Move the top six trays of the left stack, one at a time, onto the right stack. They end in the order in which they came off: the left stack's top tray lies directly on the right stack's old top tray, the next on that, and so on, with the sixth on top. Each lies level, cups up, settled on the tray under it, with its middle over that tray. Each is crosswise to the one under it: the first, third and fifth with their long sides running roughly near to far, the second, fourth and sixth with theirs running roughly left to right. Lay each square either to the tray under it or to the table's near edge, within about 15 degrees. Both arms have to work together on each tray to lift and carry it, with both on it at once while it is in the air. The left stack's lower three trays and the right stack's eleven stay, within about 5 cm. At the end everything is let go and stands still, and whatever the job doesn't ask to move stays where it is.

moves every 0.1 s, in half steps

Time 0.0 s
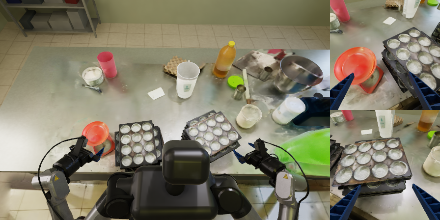C559 R612739338465560572591503541101e616713230 L411738337530556577593500463101e414731236

R481492515496492504460 L497484520509502480460
R461486530492484506460 L494468538520502463460
R434478551490476510460 L483446565535500440460e488520537
R417472562487472515461 L476432581544500424460e491534554
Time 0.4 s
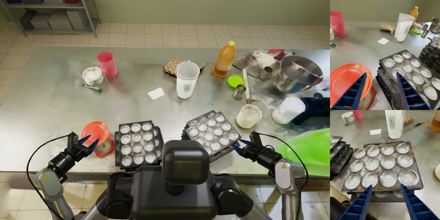C559 R602736346453562563585512551049e625708240 L409729347546528584589477460047e413735243

R407470572487470517473 L464434586544492418472
R402472574489474518489 L466432592546488416488
R401478571493480520500 L464438594542484416500
R401482569497484522500 L464444594538478418500
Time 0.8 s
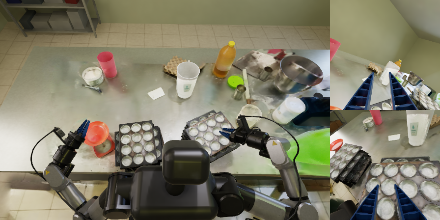C559 R582730361435557550573527563031e636700261 L401715365536474590568442456027e419749259

R403488564501490524500 L464452588534472423500
R405492560505496526500 L468456583529468427500
R409498552509504528500 L474468577521466433500
R410502546511508531500 L481480571513464437500
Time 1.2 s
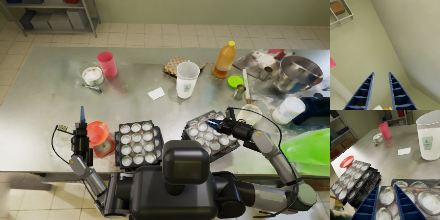C559 R566728372426542553567536565031e638697273 L393709380497451587546422457027e434760271

R412506538512512533500 L489496560507464446500
R416506532514516533500 L502504552502464456500
R417508524512518533500 L512508539496466468500
R417510520512518533500 L525506525493468478500
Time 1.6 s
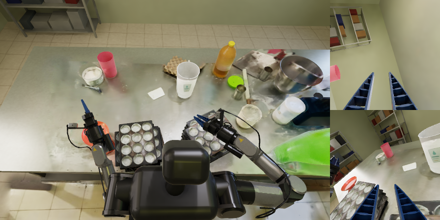C559 R548729381428516567566546560031e636707281 L390710391453459578528409469027e442763277

R419512512511518529500 L533532520475474485500e458488498
R420510506509518526500 L539552522457482486500e438480503
R420514502505516518500 L545554512444494491500
R418518500499516512500 L550546504440504493500
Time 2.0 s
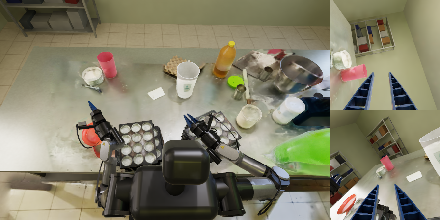C559 R534733384438502578567553552031e631720291 L397721394441492580521402505027e431758278

R416520496492512504500 L552544492436514499500
R414522494488510499500 L553546484432522501500
R416524494484508491500 L551550472432532505500
R414530490481506487500 L550548464432540507500
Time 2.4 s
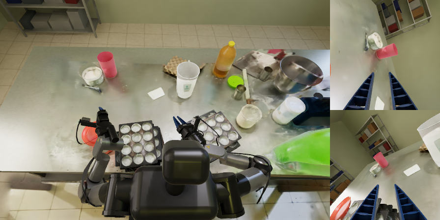C559 R519740384446513583574554539031e620728307 L408734389457535583527417549027e414747282

R417532486477502483500 L546552448434548507500
R417538482471500479500 L547548440440552507500
R423536478467498474500 L544552426444558505500
R427536475465494472500 L544554420446562501500e448424462
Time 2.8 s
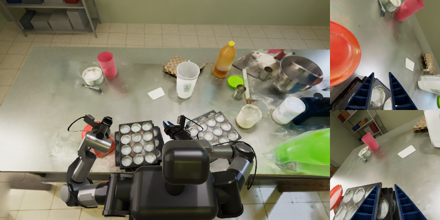C559 R505750380452542577584548526031e602731324 L420746376490570571555445563027e402734278

R433534471465492472500 L540554410452566498500e460432452
R437532471463492470500 L539556402456570496500
R445526471463492472500 L532552405464566490500
R451520472465492474500 L530546411471562487500
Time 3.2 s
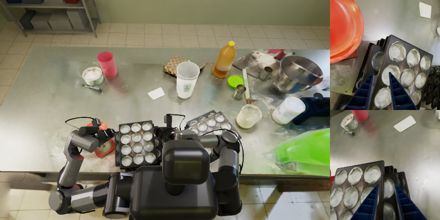C559 R495758373459569560591537519031e585727336 L429756358520586547580458543027e397725271

R461518476469494479500 L526538421477554487500e491474478
R469514479473496483500 L521532431483548487500e489470481
R479510483479496487500e459462520 L513526445486536489500
R483506487482496489500e471458519 L510520456488526491500
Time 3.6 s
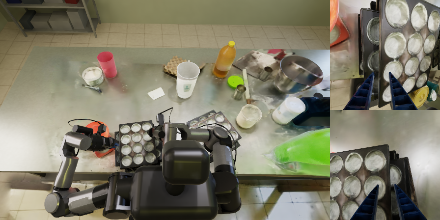C559 R489763368468585542595528516031e572721341 L434763344541588525587454519027e396721268

R492502498492498494500 L505510478494514496500
R496498500 L500504494e496486496
Le496486496
hold
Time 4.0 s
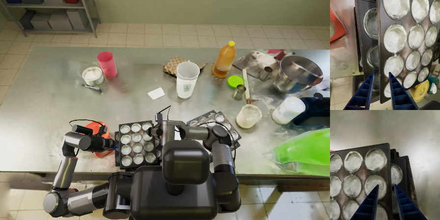C559 R488763367470587539595526516031e571718342 L434764341544588520587453515027e395720267

hold
hold
R500518498 L508516498
R500534496 L516530499
R500544494 L520536497
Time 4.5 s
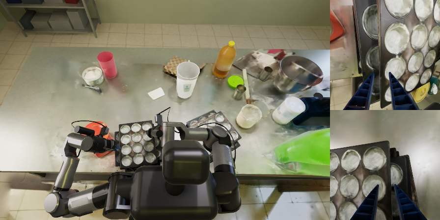C559 R487766367469587540595526516031e571720341 L436768341544588520587453515027e396721267

R496542496 L520536499
R494534496e498502500 L516528501
R496526498e498498502 L512520501
R500512502 L508510502
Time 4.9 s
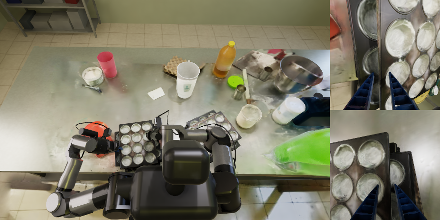C559 R486772366469587539595526516031e571721341 L439773341544588520587453515027e397724267

R502504502 L504504500
Le496492496
hold
hold
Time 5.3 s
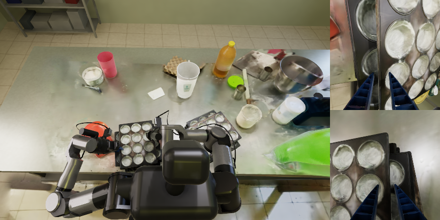C559 R486773366469587539595526516031e571721341 L439773341544588520587453515027e396723267

hold
hold
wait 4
R500500502500500498470 L500498500500500500473
R500500502500500498470 L500498500500500500473
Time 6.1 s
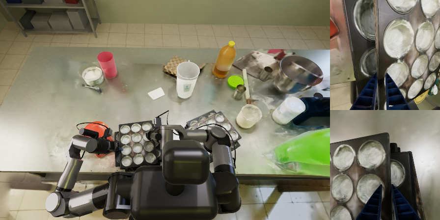C559 R486773366469587539595526516018e571721341 L439773341545587520587452514013e396723266

R502502502500500498483 L498500500500500500487
R504502502500500498483 L498502500500498500487
R502502502500500498483 L498502500500498500487
R502494502 L498492500
R504484502 L498484500
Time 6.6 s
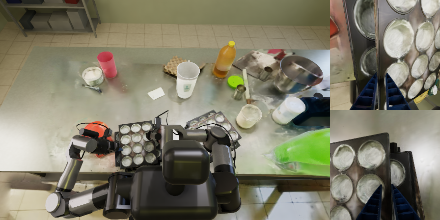C559 R486772366470587539595526517018e570721341 L439773341545587520587452515014e396723266

R504470502 L498470502
R502462504 L496462504
R502474506 L496474506
R504490506 L498490504
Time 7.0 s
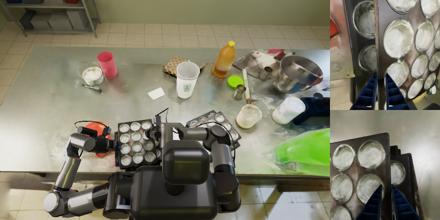C559 R486767366470587539595526517018e570718342 L439768341545587520587452515014e395721267

R504498502
R504498502
R504498502
R504498504
R504498504
R504498504
R522484509 L516486509
R539472516 L533474516
R567450527 L561452527
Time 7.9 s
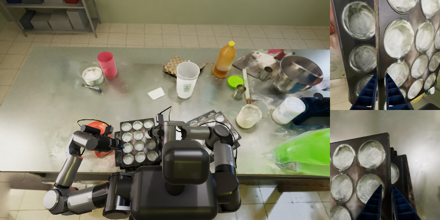C559 R491763368470587538595525517018e575716342 L445764342545587519586452516014e395719272

R588436534 L583438532
R610434537504504500490 L602436537504504502490
R624440536e615450477 L616442537504504502490
R637460530e628458458 L629462530504506500490
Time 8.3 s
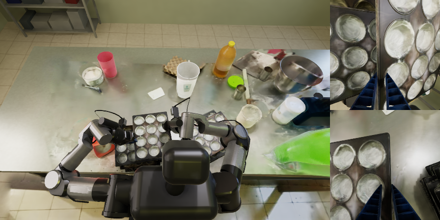C559 R514752374470587539595525517018e595709338 L467753349545587520586452516014e395712291

R643474527504504500490 L635480526506506500490
R647490519504506500490 L639492521506506500490e558508627
R647494519504506500490 L641496519506506500490
R647498517502506498490 L641498515504506500490
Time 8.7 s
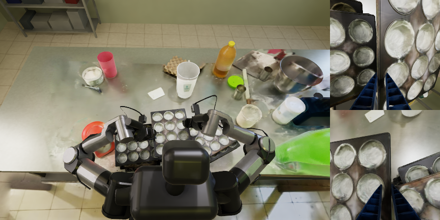C559 R539750377470586541595525516018e617704325 L491752353545587522586451513014e405714312

R649498515502506498490 L641498515502506500490
R649498517504506500490 L643498515502506500490
R649498517504506500490e555450394 L643498515
R649500515502506498490e536444408 L644498513502504500490
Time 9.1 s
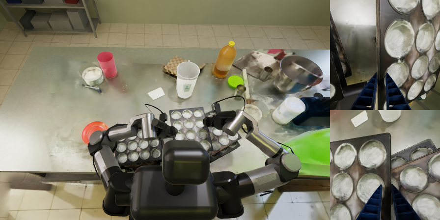C559 R572749380471585544596524516018e633693302 L524752358546586522587451510014e431716334

R647500517500506498490 L644500513
R637504514 L634502510
R627506514 L624504510
R598520513 L594516506
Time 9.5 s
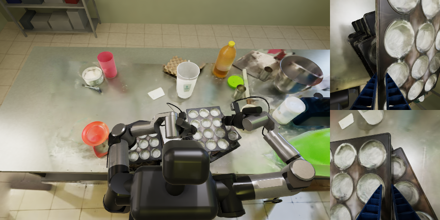C559 R595750383472586544596524515018e635681291 L547753360546586522587451509014e454715341

R574532509 L570528503
R538532506 L536532500
R516528505 L512528499
R504516506 L502516498
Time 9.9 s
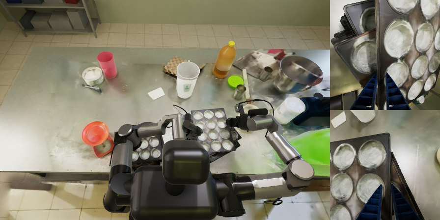C559 R604756383473586543596524514018e635683291 L556758361546586522587451509014e461717341

R502504506 L500506498
R502500504
R502500504
R502498504
R502498504
R502498504
R502500504
R502498504
R502498504
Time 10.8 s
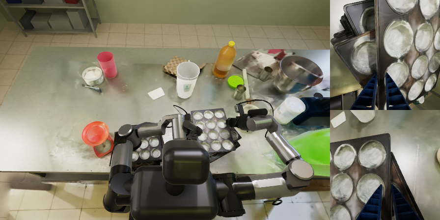C559 R604757384473586544596524513018e635684291 L556759361546586522587451509014e461717341

R502498504502502500519 L500500498500502500521
R502498504502502500519 L500500498500502500521
R506478502502500500515 L488478497500500500516
R508458502 L476456499
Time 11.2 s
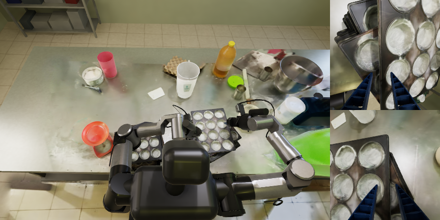C559 R605754384473586544596523513035e635682290 L554757360545587521587452509033e458716341

R478442501 L442440497
R442438495 L408440492
R398458489500494500500 L378462490
R374482488500492500500 L368480490502498500500
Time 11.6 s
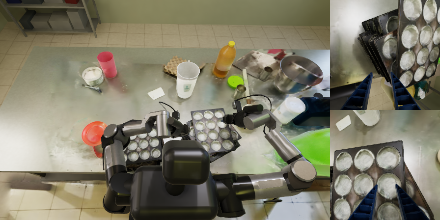C559 R597746382475587543597522511035e635680291 L537748358546586521587452509033e445714340

R353492483498486504500 L360492489502496502500
R353490483496484504500 L362492490504496502500
R355490485494484502500 L360494489504496504500e373480426
R357490483494482502500 L360494489504494504500e378472412
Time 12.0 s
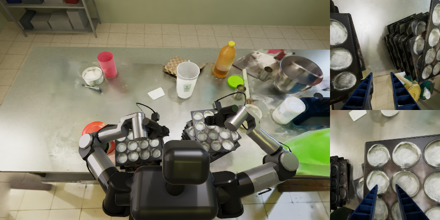C559 R566746378472589536596524518035e629696308 L504747355542588523589455510033e417711325

R357490483492484502500 L358494491504494504500
R359494479490486500500e419542604 L358496491502494506500
R359494479492488500500e407530600 L358496491502492506500
R359494479490492502500 L358496489504492506500
